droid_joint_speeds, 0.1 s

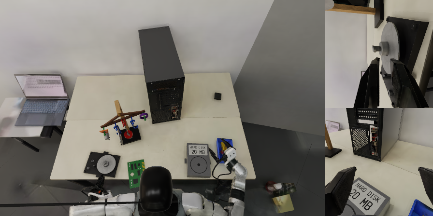R joints 17 -63 -28 4 63 -1 51, 280 -296 186, 85 52 -8, 52 -85 4, 81. L joints 31 91 -43 5 17 -16 74, 153 318 57, 96 -19 -21, -23 -5 -97, 13. Camera -83 -37 1147, 53 2 -85, -1 -100 -3

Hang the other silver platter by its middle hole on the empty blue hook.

[0.00, 0.00, 0.00, 0.00, 0.00, 0.00, 0.00, 0.00, -0.06, -0.06, -0.01, 0.12, 0.03, 0.03, -0.18, 0.85]
